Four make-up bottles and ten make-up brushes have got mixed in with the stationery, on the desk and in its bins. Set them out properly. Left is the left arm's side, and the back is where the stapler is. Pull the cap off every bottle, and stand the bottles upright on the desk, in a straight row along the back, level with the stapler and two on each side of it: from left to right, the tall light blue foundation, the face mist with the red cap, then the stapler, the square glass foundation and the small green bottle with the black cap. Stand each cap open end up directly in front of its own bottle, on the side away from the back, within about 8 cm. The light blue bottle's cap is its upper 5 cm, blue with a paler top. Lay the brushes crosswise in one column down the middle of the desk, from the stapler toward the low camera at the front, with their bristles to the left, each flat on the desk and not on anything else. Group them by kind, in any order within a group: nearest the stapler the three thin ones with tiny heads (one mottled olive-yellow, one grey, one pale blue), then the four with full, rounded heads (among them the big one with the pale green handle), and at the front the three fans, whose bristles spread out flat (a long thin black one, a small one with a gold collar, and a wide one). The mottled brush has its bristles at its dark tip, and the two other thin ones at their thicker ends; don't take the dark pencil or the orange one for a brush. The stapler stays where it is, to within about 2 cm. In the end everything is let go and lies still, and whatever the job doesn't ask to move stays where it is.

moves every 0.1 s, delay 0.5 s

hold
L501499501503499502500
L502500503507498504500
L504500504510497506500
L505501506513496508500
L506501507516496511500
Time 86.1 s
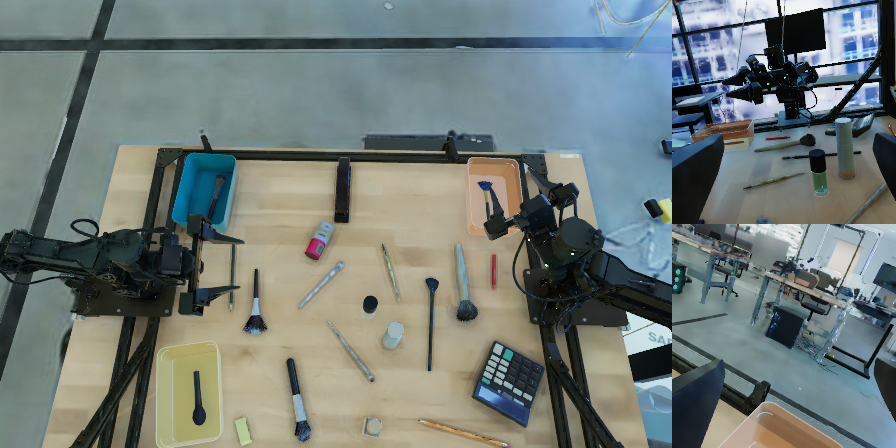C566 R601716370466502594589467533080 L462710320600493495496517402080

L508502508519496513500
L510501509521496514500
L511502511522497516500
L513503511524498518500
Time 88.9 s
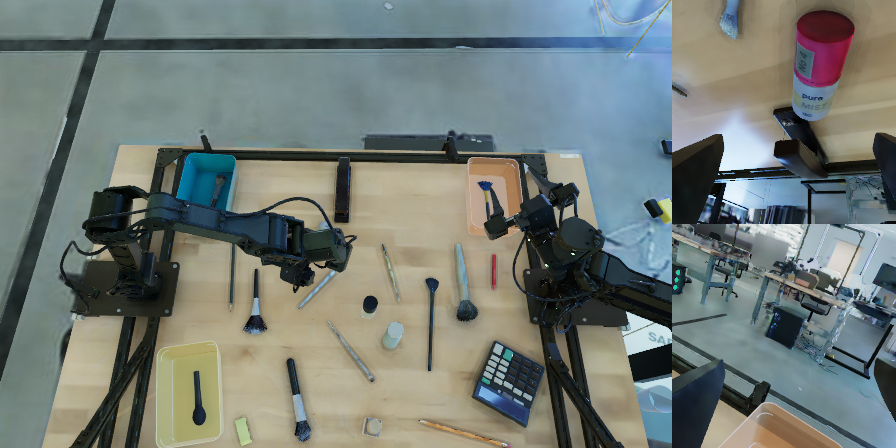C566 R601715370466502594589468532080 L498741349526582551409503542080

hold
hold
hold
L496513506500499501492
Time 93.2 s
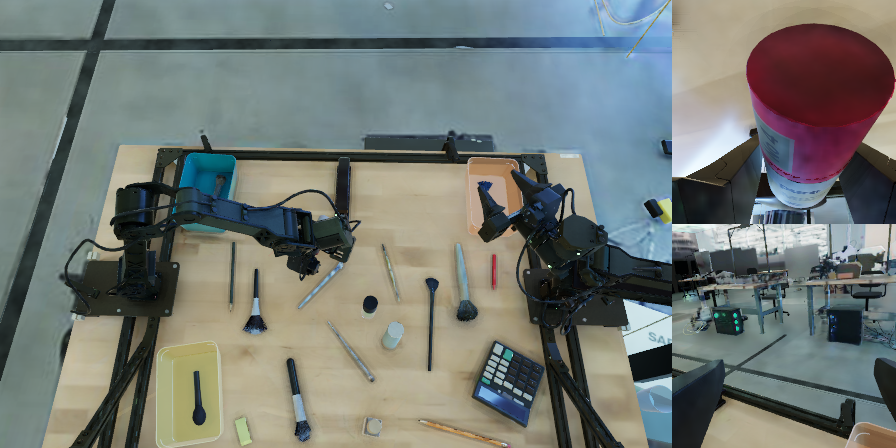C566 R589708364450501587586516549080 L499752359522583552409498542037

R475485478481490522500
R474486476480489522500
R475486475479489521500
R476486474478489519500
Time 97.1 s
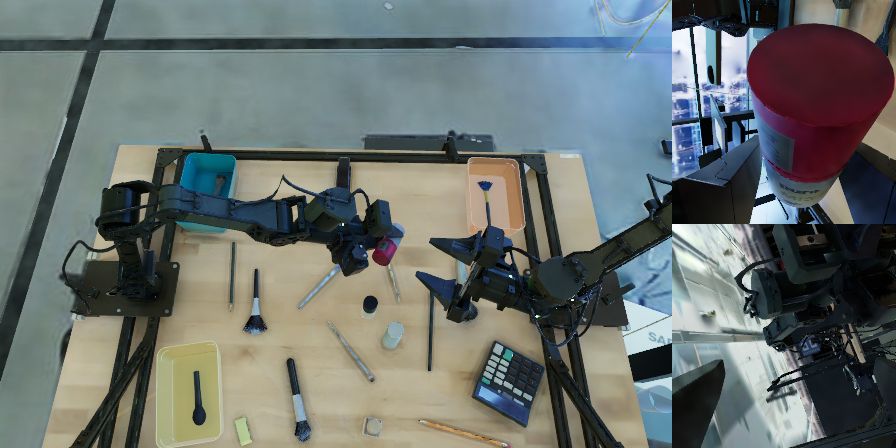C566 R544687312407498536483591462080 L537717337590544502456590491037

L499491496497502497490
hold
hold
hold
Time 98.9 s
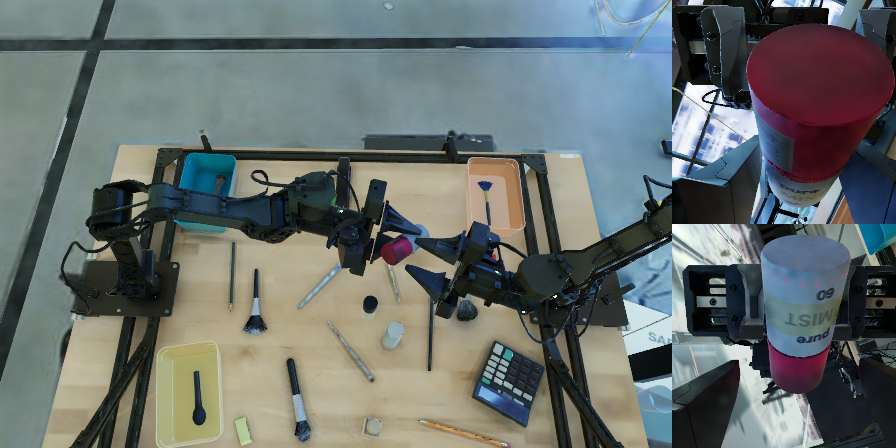C566 R538687315407499537485592463063 L541690325597507476485592465037

R495499502
R496499501500500501460
R499500500500500501460
R500500500500500500460
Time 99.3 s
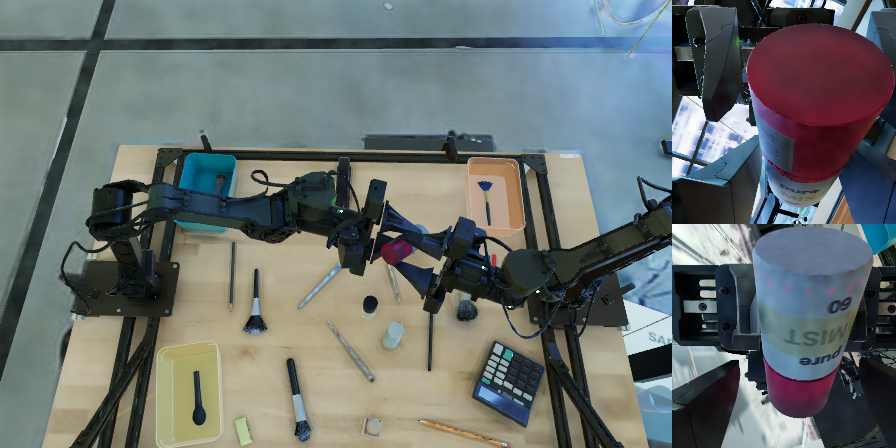C566 R533687316407500536485592463063 L541690325597507476485592465037

R500500500500500500463
R499500499500500500464
R500499500500500500464
R500500500
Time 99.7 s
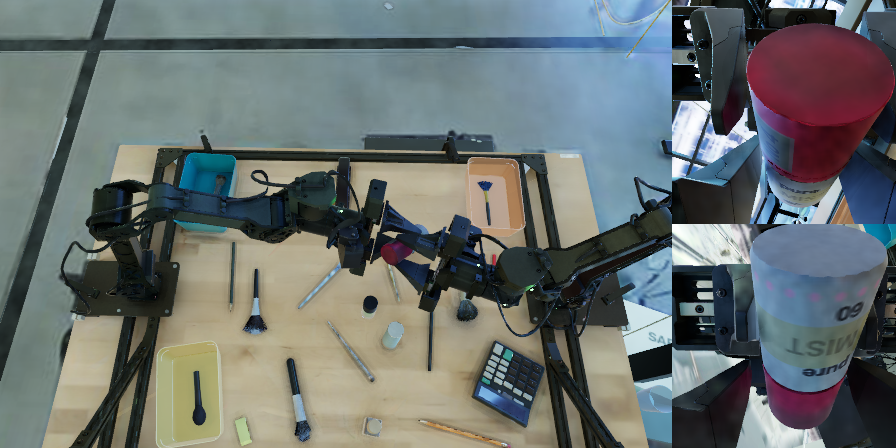C566 R531687317407499536485592463044 L541690325597507476485592465037

R499499499
R497498497 L503502503
R495497495 L505501504
R496497496 L505502503
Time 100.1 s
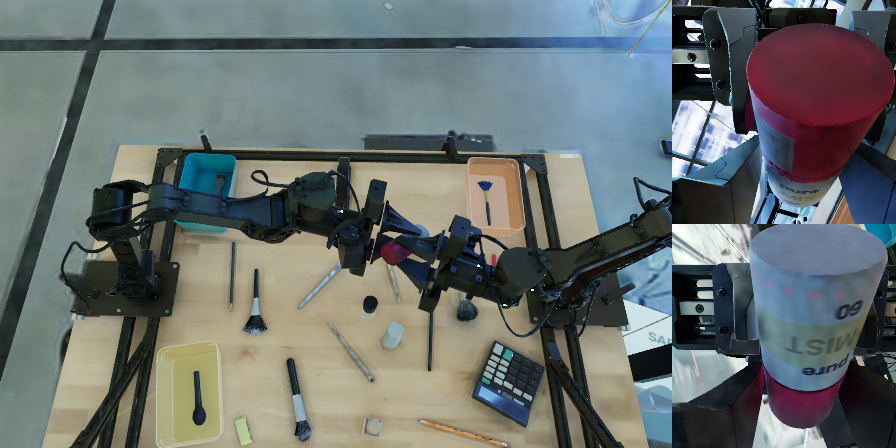C566 R531687317407499536484592463037 L541690325597507476485592465037

R495498496 L505503504
R494497494 L506505506
R494498494 L506505505
R497498498 L503500502
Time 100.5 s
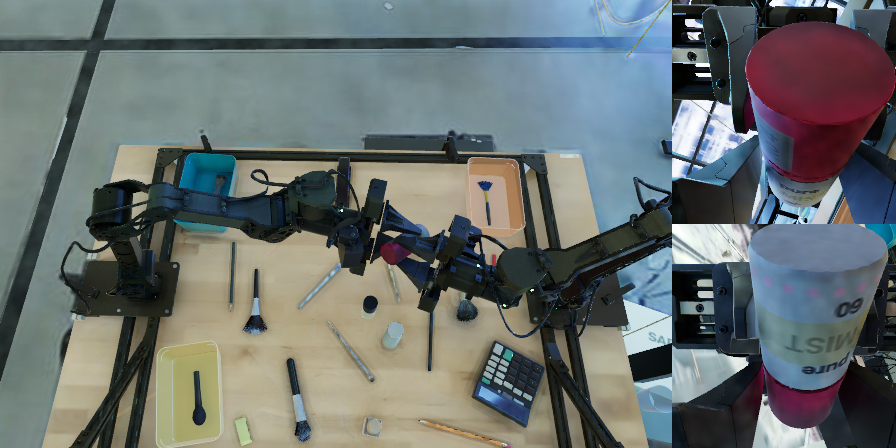C566 R531686317407499538484591463037 L541690325597507475485592465037

R500499498 L500501502
R502498496 L499501504
R501498496 L499503504
R501497497 L499501504
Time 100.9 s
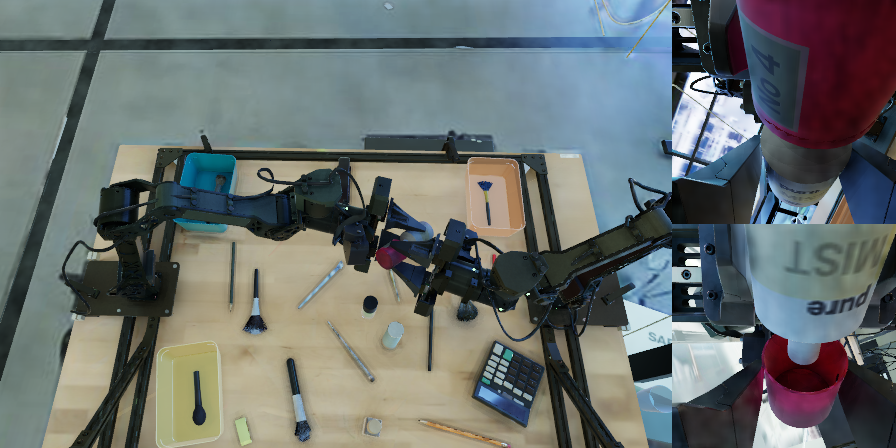C566 R529685314407499536485592463037 L544691327597507476485592465037

R501498497 L499501503
R501498498 L499501502
R501499498 L499501502
R502499497 L498501502
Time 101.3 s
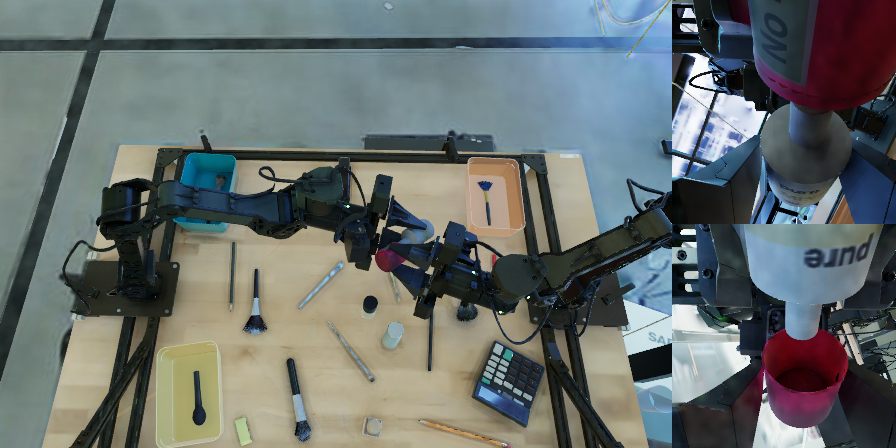C566 R529685313407499536485592463037 L544692328597507476485592465037

R503498497 L497500502
R503499497 L498501503
R502498497 L498501503
R502499497 L498502502
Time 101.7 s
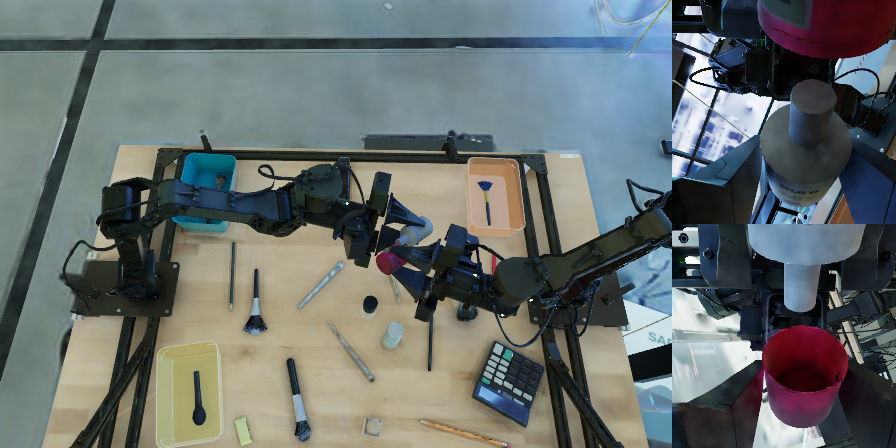C566 R529685312407499536485592463037 L543692330597507476485592465037

R502499498 L497501502
R503499497 L498502502
R502500498 L499501501
hold
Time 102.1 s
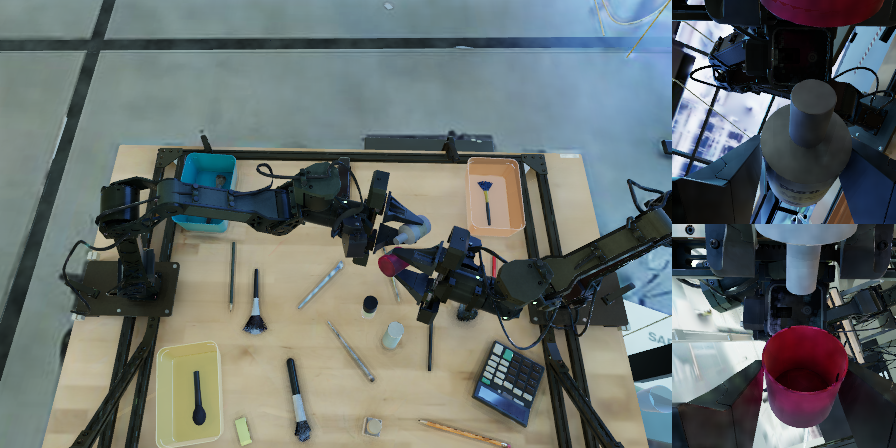C566 R530684311407499536485592463037 L543693331597507476485592465037

hold
hold
hold
L498506506498499502490
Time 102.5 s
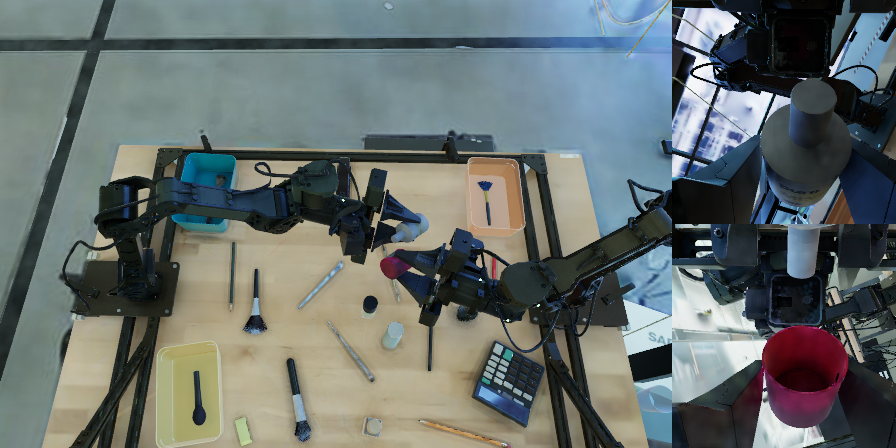C566 R531684310407499536485592463037 L542693332597507476485592465037

L493519524493496507490
L485540549485491514490
L474557568477485519490
L460568578470481521490
L446574579465477522490
L435574574462474521490
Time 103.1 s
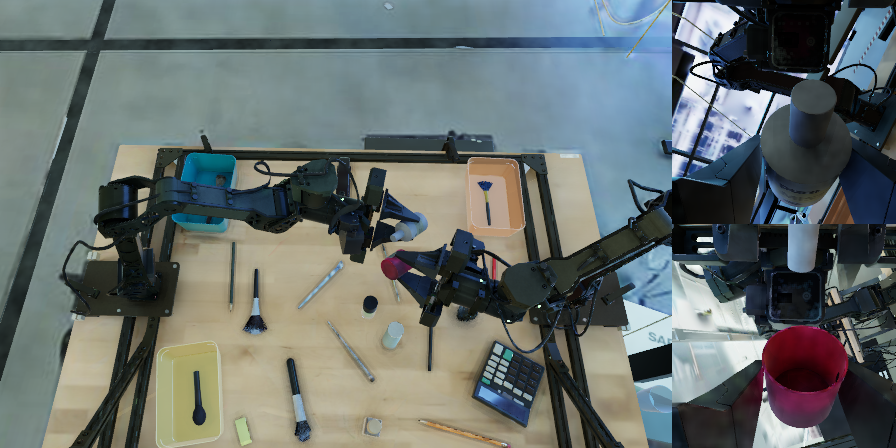C566 R531684310407499536485592463037 L541695334597508477483591463037

L428569562461473518490
L428561548463473514490
L435550534468476511490
L449537520474481507490
